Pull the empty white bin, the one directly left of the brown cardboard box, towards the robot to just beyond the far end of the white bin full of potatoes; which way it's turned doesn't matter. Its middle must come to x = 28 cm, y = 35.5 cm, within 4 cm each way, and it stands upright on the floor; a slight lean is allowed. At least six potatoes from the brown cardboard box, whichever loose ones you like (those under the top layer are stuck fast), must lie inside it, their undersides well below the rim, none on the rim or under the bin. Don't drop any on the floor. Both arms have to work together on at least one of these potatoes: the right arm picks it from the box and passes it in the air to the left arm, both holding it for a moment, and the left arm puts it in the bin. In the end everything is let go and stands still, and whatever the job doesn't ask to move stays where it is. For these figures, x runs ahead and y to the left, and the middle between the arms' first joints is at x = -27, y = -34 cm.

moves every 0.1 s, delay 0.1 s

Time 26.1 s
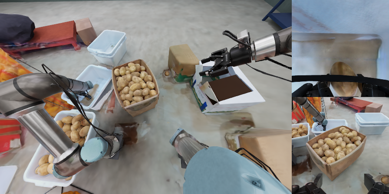C563 R565589336434571526537500593087 L318729365500600500406500535059

hold
hold
L499500500500500500514
L500499500500500500513
L500487500500500500513
L500474500500500500513
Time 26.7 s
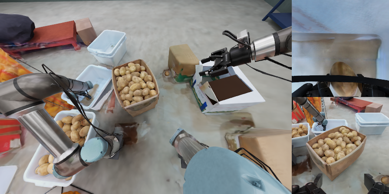C563 R565589336434571526536500593087 L318729365500600500406500535059

L503450500500500500513
L505429500
L516413499
L525404499
L539401499
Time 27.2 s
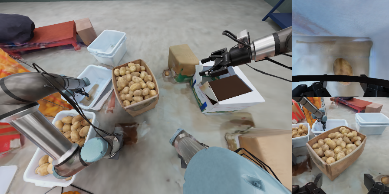C563 R565589336434571526536500593087 L319714365500600500406500535072

L549402498
L557404498500499500512
L561405497500499500512
L564407497500498500512
L565407497500498500512
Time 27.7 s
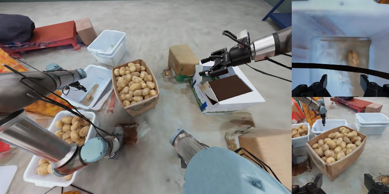C563 R565589336434571526536500593087 L332685365500600500406500534075

L569410497500498500505
L572412497
L577418496500498500500
L582422496
L588430496500497500500
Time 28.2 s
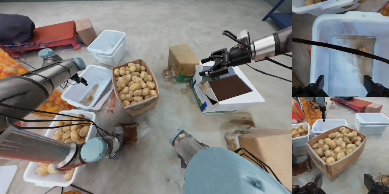C563 R565589336434571526536500593087 L353658364500600500405500532084

L593437496
L599448496
L603457495500497500500
L607469495
L609478495
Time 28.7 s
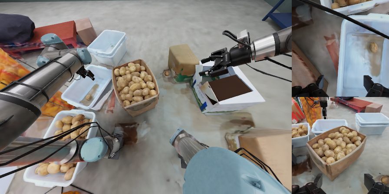C563 R565589336434571526536500593087 L381640364500600500405500530084

L611488495499498500500
L612494495499498500500
L611500495499497500500
L610503495
L600510495
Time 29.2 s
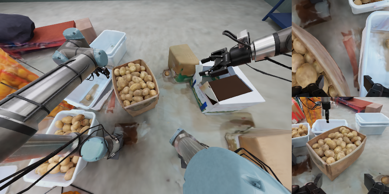C563 R565589336434571526536500593087 L414636363500600500404500527084

L590516495
L569522496
L550526496
L531522497
L518516498
